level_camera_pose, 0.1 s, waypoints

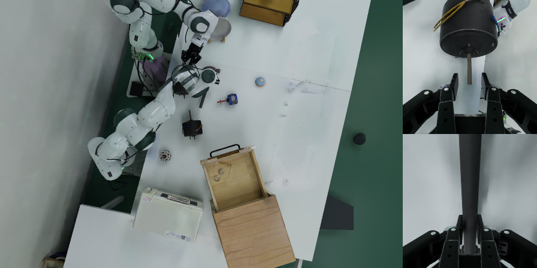R 50 1510 426, 5 97 22, -96 -2 30, 21. L -97 1463 502, -48 59 -65, -77 -64 -1, 40. Camera 1554, 0 100 5, 100 0 0
R512877356505597522404498530021 L476866375452559435423436499040

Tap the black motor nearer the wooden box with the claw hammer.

R511858351506600504400506502000
